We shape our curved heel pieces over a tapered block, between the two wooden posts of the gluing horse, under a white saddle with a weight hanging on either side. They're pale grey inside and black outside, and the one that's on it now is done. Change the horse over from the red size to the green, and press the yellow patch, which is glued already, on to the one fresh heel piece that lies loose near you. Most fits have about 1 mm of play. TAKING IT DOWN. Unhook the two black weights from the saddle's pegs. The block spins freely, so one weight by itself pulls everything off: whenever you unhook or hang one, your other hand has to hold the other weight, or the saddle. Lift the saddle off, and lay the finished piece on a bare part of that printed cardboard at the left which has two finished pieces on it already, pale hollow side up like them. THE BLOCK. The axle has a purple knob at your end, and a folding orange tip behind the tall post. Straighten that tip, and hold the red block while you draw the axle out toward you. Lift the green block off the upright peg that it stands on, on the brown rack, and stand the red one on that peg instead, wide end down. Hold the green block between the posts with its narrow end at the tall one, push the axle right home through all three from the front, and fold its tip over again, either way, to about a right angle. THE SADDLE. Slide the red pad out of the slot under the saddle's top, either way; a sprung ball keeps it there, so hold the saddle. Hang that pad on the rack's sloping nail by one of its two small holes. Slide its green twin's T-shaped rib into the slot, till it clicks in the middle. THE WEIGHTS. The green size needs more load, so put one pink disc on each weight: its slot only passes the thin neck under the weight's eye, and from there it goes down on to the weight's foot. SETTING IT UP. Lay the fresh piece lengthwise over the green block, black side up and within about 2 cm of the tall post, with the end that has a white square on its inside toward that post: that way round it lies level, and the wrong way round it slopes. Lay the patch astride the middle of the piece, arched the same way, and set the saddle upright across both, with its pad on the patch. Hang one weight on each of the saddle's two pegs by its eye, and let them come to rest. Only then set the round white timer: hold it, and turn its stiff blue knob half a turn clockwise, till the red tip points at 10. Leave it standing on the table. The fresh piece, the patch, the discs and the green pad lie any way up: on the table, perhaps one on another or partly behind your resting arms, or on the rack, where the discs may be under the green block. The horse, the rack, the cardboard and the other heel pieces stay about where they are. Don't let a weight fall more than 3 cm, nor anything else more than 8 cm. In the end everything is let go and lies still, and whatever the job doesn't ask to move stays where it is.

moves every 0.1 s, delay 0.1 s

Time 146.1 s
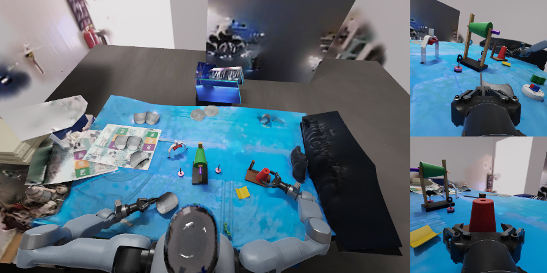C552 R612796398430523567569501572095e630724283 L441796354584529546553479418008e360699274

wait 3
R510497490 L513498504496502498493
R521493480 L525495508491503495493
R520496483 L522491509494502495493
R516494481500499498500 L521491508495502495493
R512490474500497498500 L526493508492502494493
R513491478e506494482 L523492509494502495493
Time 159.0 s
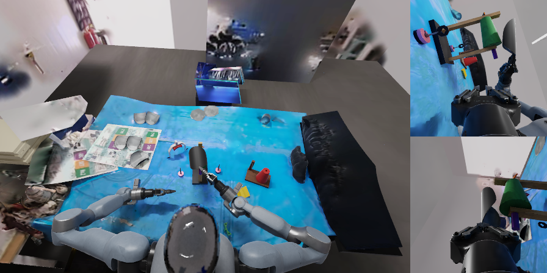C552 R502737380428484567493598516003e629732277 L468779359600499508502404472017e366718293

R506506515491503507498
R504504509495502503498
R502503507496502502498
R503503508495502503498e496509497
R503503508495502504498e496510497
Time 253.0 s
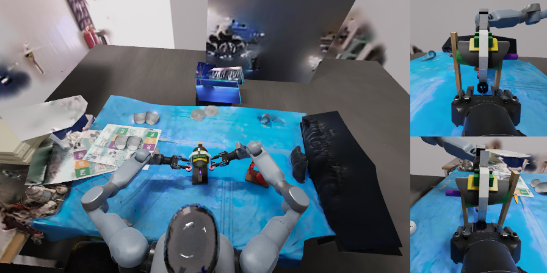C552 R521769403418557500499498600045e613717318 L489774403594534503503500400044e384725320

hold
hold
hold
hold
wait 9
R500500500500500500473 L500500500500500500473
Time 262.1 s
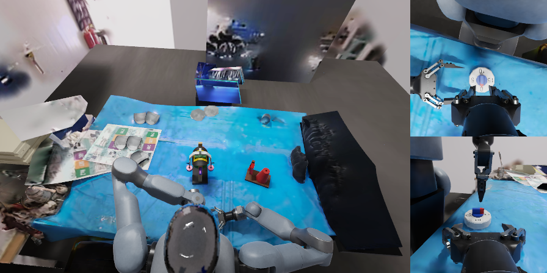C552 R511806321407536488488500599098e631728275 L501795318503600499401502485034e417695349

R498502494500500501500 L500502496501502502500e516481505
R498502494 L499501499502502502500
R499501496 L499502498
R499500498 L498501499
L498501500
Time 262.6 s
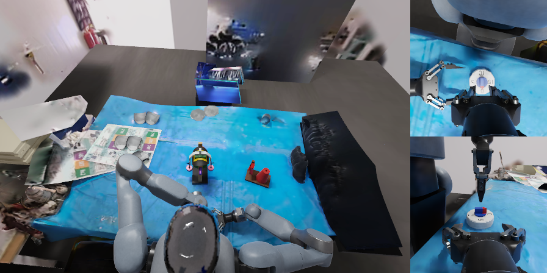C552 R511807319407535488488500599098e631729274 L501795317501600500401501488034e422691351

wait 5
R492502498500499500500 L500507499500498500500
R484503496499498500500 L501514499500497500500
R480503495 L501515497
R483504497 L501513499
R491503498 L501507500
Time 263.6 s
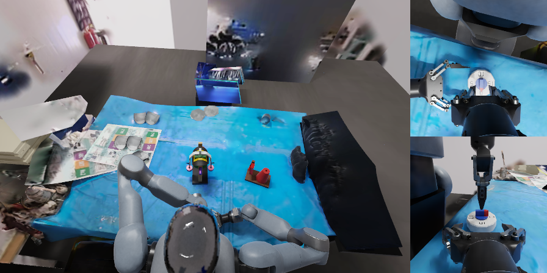C552 R504808318407535487486501599098e629732276 L501800317500600500401500486034e423694351

R492503498 L501507500
R491504499 L502507500e504499501
R490504498 L501507500e504500501
R495503499 L500504501
R496502500 L501503501
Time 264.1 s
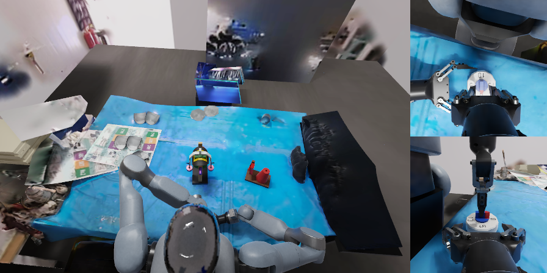C552 R500810317407535486486501599098e627734277 L501803317500600500401500485034e424695352

R495502500 L501504500
R494503499 L501505500
R495503499 L501505500
R495503499 L501504500
R496503500 L501503500
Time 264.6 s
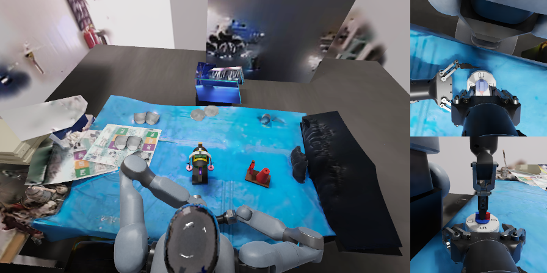C552 R498810317407535486486501599098e627736278 L501804317500600500401500485034e425695352

R498502500500500500470 L501502500
R500502501500500500470 L501501500
R501501501500500500477
R500501501500500500485
R501501501500500500485
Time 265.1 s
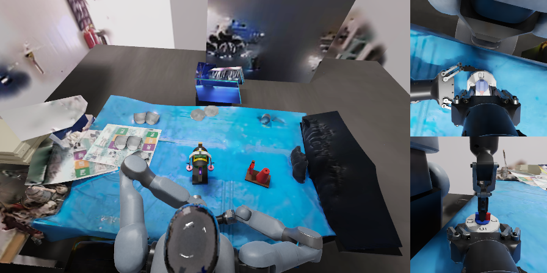C552 R497811317407534486485500599084e626737278 L501805317500600500401500485034e425696352

R501501500500500500485
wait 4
L501501500
L501501500500499500500
L500501500500499500466
L500500500500499500466
L500500500500500500476
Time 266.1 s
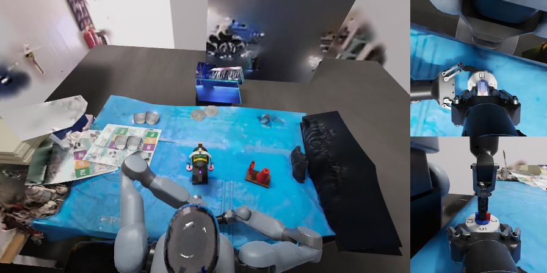C552 R497811317407534486485500599084e626737278 L501805317500600500401500485010e425695352

L500500500500500500490
L500500500500500500490
L500500500500500500490
L500500500500515500490
L500500500500530500490
L500500500500536500490
L500500500500535500490e505494501
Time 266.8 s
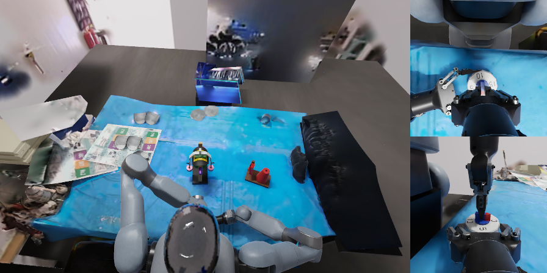C552 R497811317407534486486500599084e626737278 L501805317500600500402500519010e427692352

L500500500500535500490e502499500
L501500500500535500490
L501500500500535500490
L501500500500536500490
L501500500500536500490e499505500
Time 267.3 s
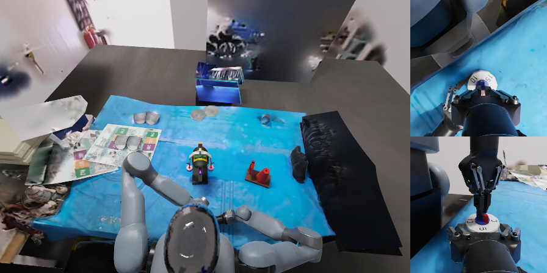C552 R497811317407534486486500599084e626737278 L501805317500600500434500575010e429689352

L501500500500535500490e497507500
L501500499500534500490
L501500499500535500490
L501500499500535500490
L501500499500535500490e546432493
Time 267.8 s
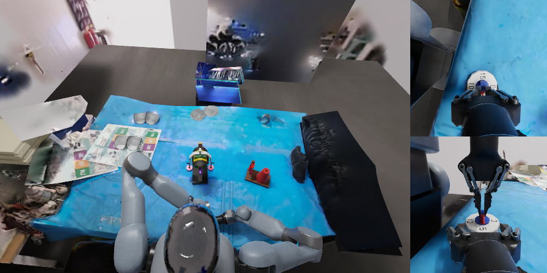C552 R497811317407534486485500599084e626737278 L501805317500600500493500600010e432684352

L500500500500536500490e545439490
L500500500500535500490
L500500500500535500490
L501500499500535500490e528471488
L501500499500535500490e532468486
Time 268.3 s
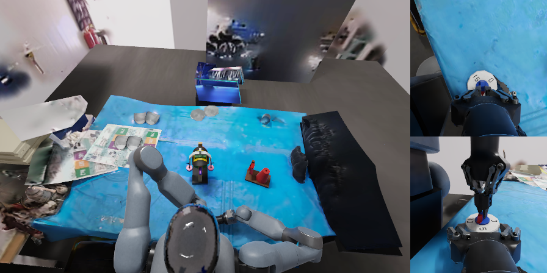C552 R497811317407534486485500599084e626736278 L501805317499600500556500583010e447664348

L500500499500536500490
L500500499499535500490
L500500498499535500490e501499499
L500500498499535500490e495504503
L500500498500534500490
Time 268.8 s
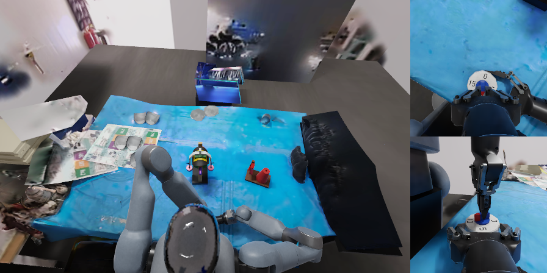C552 R497811317407534486485500599084e626736278 L501805318500600500595500531010e456656344

L500500498500519500490
L499500498500506500490e498503502
L500500498e495504503
L500500497
L500500498
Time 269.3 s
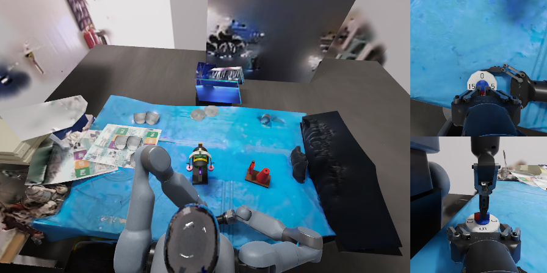C552 R497811317407534486485500599084e626736278 L501805318500600501599500514010e455657344

L500500498
L500500498
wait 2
R499500501500500500517 L500500499499500500520
R499500501500500500517 L500500499499500500520
R499499501500500500514 L500500500500500500518
R498497500500500501505 L500500502501499500506
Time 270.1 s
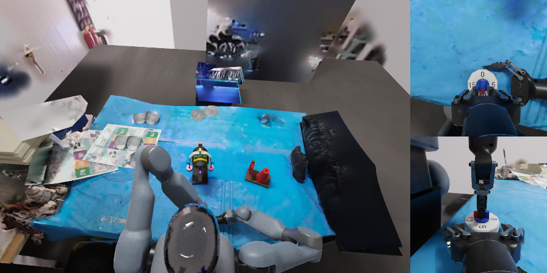C552 R498812317407535486486501599099e626737278 L501805317499600500599501514028e455657345

R498497500
R499497500
R499498500
hold
R506488500 L500487501
R512477501 L499475501
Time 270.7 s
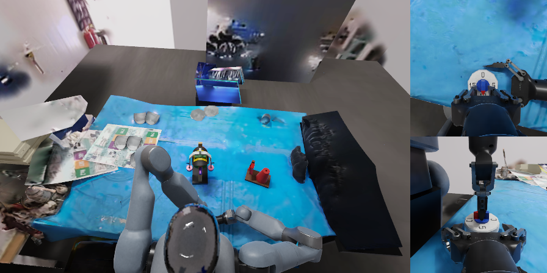C552 R498810316407534486486501599099e627734277 L501804317499600500599501515029e451655343

R523471502 L487468502e460484492
R530470502 L475468502e449484489
R535470500 L467469500
R535469500 L465469501
R521481500 L476482501
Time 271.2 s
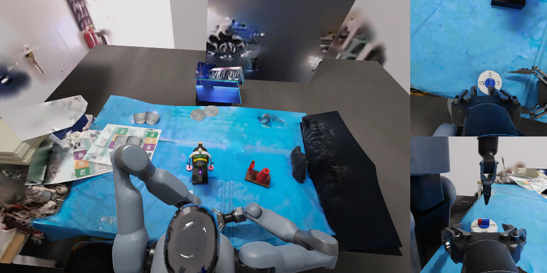C552 R513795316407534486486502599099e633723272 L490788318500600500599500514029e435647338

R507494501 L490495500
L497501499
L498501499
L498500500
L498500500
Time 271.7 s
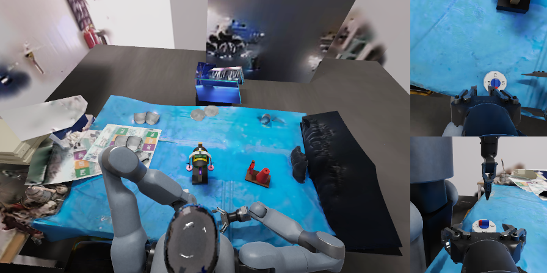C552 R514794316407534486486501599099e635719269 L488786318500600500599500514029e430643334

hold
hold
hold
hold
hold
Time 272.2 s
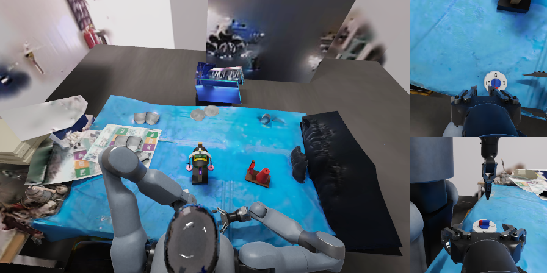C552 R514794316407534486485501599099e635719269 L488786318500600500599500515029e430643334

hold
hold
hold
hold
hold
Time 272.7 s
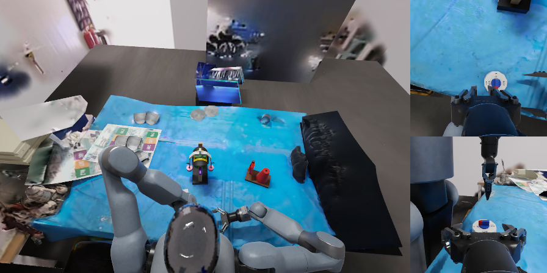C552 R514794316407534486486501599099e635719269 L488786318500600500599500515029e430643334

done
